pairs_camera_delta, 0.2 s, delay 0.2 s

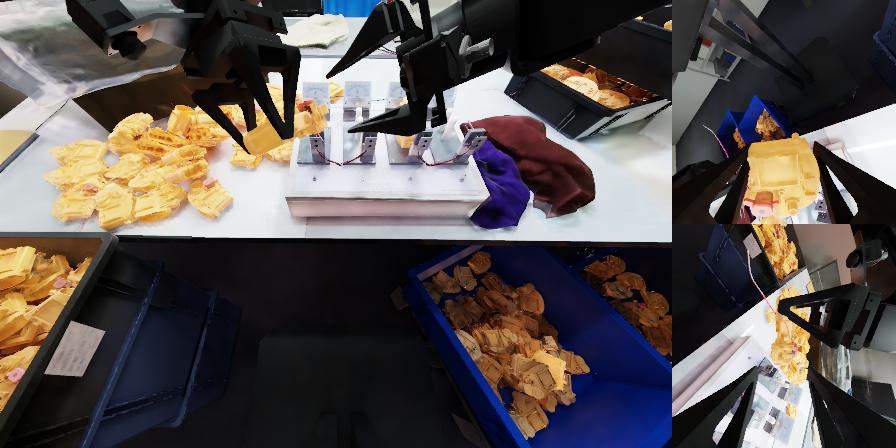R 14 -136 235, -85 13 52, -41 -78 -47, 55. L -78 -97 236, 29 90 32, -75 0 66, 67. Base. Camera 935, 0 -50 -86

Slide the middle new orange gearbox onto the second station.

R: position x=-28 y=+2 z=+11 rotation rx=-1.8 ry=+0.7 rz=+1.3 grip=+2 | L: grip=-18
